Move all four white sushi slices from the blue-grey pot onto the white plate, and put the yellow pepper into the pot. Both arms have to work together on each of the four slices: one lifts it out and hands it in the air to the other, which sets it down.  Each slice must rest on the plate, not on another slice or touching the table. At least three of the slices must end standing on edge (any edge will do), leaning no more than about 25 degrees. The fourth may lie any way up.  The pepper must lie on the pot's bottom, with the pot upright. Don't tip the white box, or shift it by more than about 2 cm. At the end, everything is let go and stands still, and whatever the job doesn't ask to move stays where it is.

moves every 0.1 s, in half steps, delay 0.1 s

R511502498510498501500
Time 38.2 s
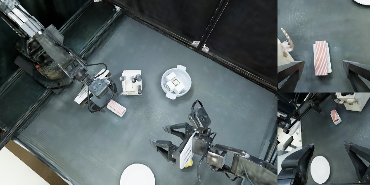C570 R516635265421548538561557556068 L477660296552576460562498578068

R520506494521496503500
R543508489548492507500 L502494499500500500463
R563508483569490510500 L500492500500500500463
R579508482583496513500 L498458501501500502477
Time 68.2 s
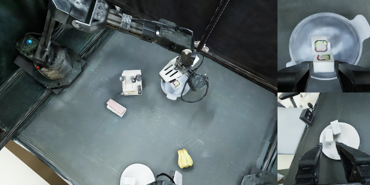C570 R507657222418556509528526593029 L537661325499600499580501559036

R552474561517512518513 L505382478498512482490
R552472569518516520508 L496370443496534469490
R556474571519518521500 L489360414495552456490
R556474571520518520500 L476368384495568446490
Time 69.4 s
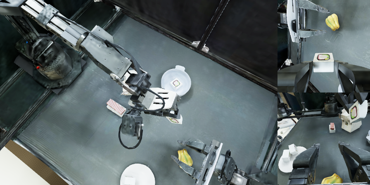C570 R531640256415512551551505586042 L528627274560571463565430472036

R505476544511512502500 L490516463497516478490
R482470538504506499500 L497510488499506491490
R470464534 L498510497
R474472526 L498510501
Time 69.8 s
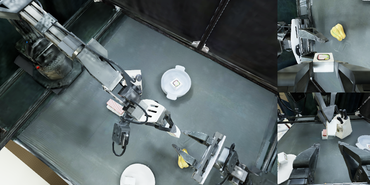C570 R531635263417508556556501583042 L526629267565561456551421466036

R482482517 L500508500
R493492512 L500508500
R499498506 L500508500
R501498504 L500504500
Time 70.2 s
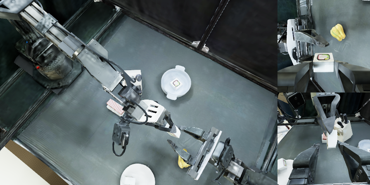C570 R527632266417508556556501583042 L526629267565561455551421466036

R502500503 L498504501
R502500503
R502500503
hold
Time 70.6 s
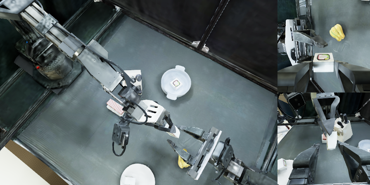C570 R527632266418508556556501583042 L526630267565561455551421466036

R502500503
R502500503
hold
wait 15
R502500503500502500468
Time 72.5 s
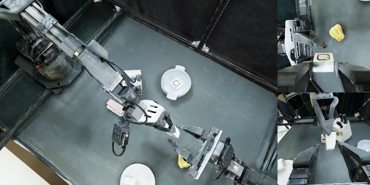C570 R528632266418508556557500582042 L526630267565561455551421466036

R506502508500504500468
R506502508500502500480
R502500503500500500490
R502500503500502500490
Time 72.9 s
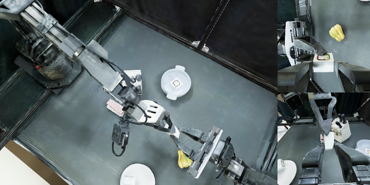C570 R528632267418508557557500582020 L526630267565561455551421466036

R501502502500502500490
L500500500498500501524
L501498497497500499524
L499500498500500500517
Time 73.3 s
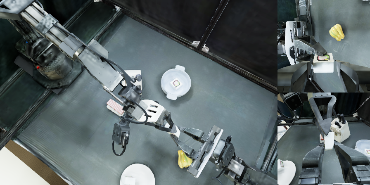C570 R528632267419508558558500581020 L526630267565561455551421467049

R499502498
R498502497
R498502497
hold
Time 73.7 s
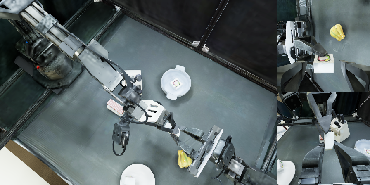C570 R529632268419508558559500581020 L526630267565561455551421467058

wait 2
R504500495 L494496502
R511500491 L493490504
R520504468499494491490 L480478518
R525510447498490482490 L470468527503500501500
R498530425494476458490 L489462548516502506500
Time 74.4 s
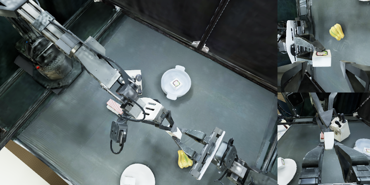C570 R530632265418510557557499582020 L524628269565561456551421466058

R467546409493464438490 L509466564530502513500
R443558399495454424490 L536470591540502524489
R428558391498446417490 L551470610549504530489
R428556399500448423490 L558498620550508539493
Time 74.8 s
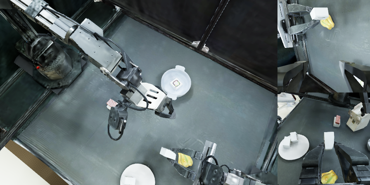C570 R524640249418543537532482593020 L524623280557575467557435450052

R434554407500452431490 L556528621546510544500
R445550438499468451490 L555566624539512548500
R455548468505478468490 L553590621536514551500
R470528491506490487490 L550616616529516551500
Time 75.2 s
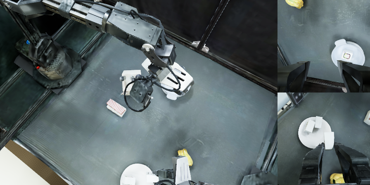C570 R514650234432571516500478598020 L532627298536592485564464433048

R483514499502496496490 L547632608521518551500
R491502504 L537622581514512539500
R492496503 L524606558507508529500
R494492502 L513560527502506513500
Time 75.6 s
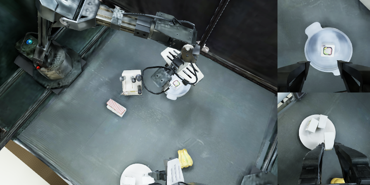C570 R511655233436576514493476597020 L541651318505600498564495423048

R492490503 L507530510501504504500
R493492504 L505506504
R495492503 L502502503
R497492502
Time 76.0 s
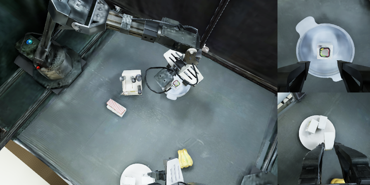C570 R511654233436575514493476597020 L542657320501600498563498422048

R499496503
R497496502 L501502504
R499498503
L501502504
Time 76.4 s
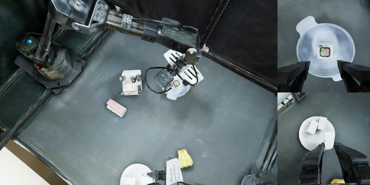C570 R510654233435575514493476597020 L542657320502600498563498422048

hold
hold
hold
L503498501
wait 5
R497508502 L500508500
R493516507 L499518503
R488530510501502497490 L500532500
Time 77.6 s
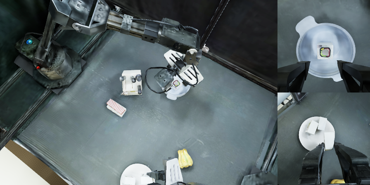C570 R510654233435575514493476597020 L542657320502600498562498422048

R483538514 L496544501
R482538512 L493546500
R483532511 L494540502
R490520507 L491528501
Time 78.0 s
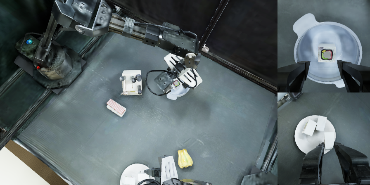C570 R508660235436576514493476597020 L543662320503600498562497422048

R495510503 L492516503
R497506502 L492512503
R498504501 L492512503
R498504501 L493510504
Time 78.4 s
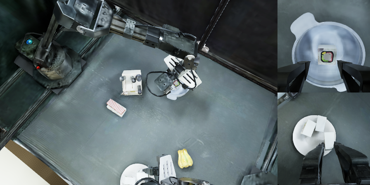C570 R507661235436576514493476597020 L543664320503600498562497422048

R498504501 L492508503
R495510503 L493520504
R491516504 L494528502
R491518504 L497528499
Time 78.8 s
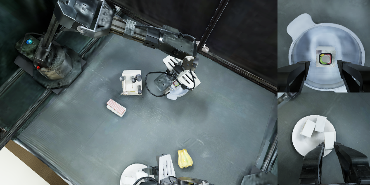C570 R506662236436576514493477597020 L542666320502600498562498422048

R491516501 L499524498
R494508499 L500516500
R497504499 L499506496
R499500498500504500514 L498504501501500502476
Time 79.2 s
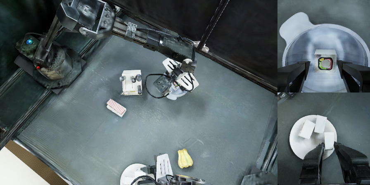C570 R505665236436576514493476597020 L542670320501600499562498422048

R501502497500504500509 L500502500501500502476
R501502497500502500505 L500500500500500500487
R501502494 L499500498500500500489
R511492495 L499500498500500500489
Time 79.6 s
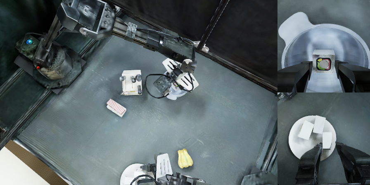C570 R505664237436575515494476597029 L542670320501600499562498422037

R522480493 L500500500500500500489
R536458489 L506478498499500498490
R544448487 L515454497498500494490
R544450497502506506500 L515426497499500491490
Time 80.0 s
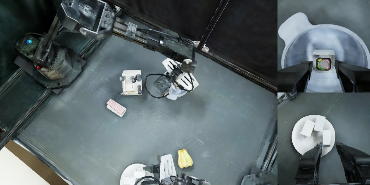C570 R508660236436575514494477597029 L542669320501600499562499422037

R542460509502510511500 L515406497497500492490
R541470526502518521527 L514388496499500491490
R540474536502524528527 L511382495499500491490
R540476543500528533516 L503376476496496483490
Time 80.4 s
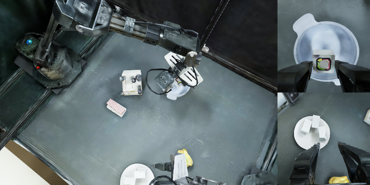C570 R514652237430569519503477597046 L543658321501600499562498422037

R540476546498528537500 L495370456493492476490
R542476549499528539500 L482360414485488459490
R544476548501526538500 L466358383479486449490
R544478548503526537500 L457378366471486445490
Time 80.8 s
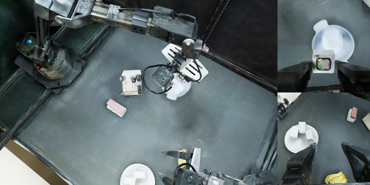C570 R519647245420551531525482595056 L541639313516599495567485427037

R544478548503526537500 L453400359464488445490
R545480547503526537500 L453440363457488449490
R546482549504526536500 L452468366452488453490
R547484550506524534500 L456504371446490459490
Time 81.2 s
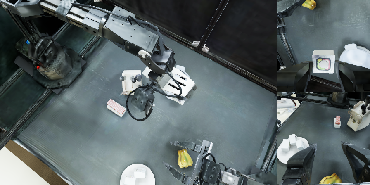C570 R525642253415530543542491590056 L534625290546586478563451440037

R546484549505524533500 L456524376444492463490
R535482546505520526500 L464528402455496472490
R523482542505518518500 L473520427465500480490
R500478540504512509500 L485506459480502487490
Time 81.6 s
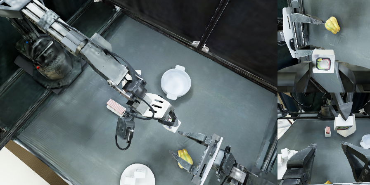C570 R530637261416511553553500585056 L527630271563566460554425461037

R480468542502508503500 L495500482489500495490
R475472535502506499500 L497500492
R479474530503506498500 L497500492
R491486523503506498500 L497498492
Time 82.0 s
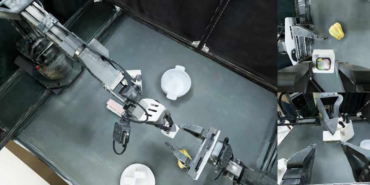C570 R526632266417508555555502583056 L526630268565562456551421465037

R498492516503506498500 L498498494
R505498511503504498500 L497498492
R506498508503504498500 L498500494
R507498510503504498500
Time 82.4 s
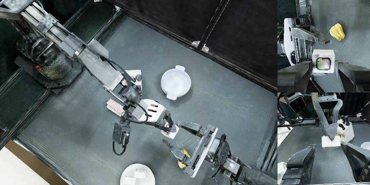C570 R524631267417508555555502583056 L526630267565561455551421466037

R507498510503504498500
R507500507
R503500505
hold
